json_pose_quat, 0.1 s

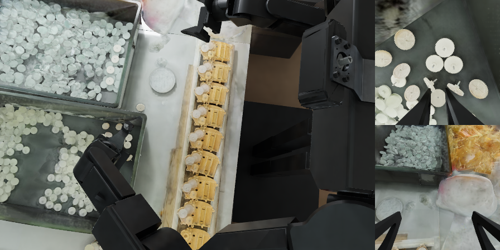R 399 -302 187, 83 -11 -55, -4 -99 14, 99. L 576 85 19, 8 -16 -98, -87 46 -14, 19. Base. Camera 341 145 931, 3 -18 -98, -99 -14 0
{"right": {"position": [0.399, -0.302, 0.187], "rotation": [0.071, 0.881, 0.014, 0.468], "gripper": 0.099}, "left": {"position": [0.576, 0.085, 0.019], "rotation": [0.007, 0.510, -0.855, 0.089], "gripper": 0.019}, "base": [0.000, 0.000, 0.000]}

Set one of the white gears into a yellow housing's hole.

{"right": {"rotation": [0.071, 0.881, 0.013, 0.467]}, "left": {"position": [0.570, 0.079, 0.045], "rotation": [0.022, 0.524, -0.847, 0.094], "gripper": 0.015}}
